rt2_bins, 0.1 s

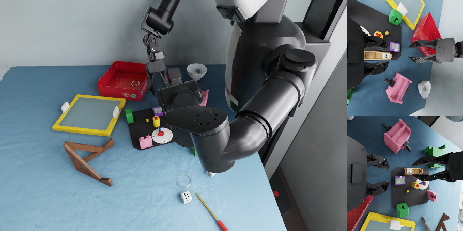R 375 -153 67, -12 39 -91, 96 29 0, 44. L 320 -45 68, 20 -64 -74, -95 -30 0, 37. Camera 315 703 724, -1 -73 -68, -100 1 0

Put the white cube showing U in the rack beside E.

0 128 128 128 128 128 128 134 129 130 128 126 129 130 152
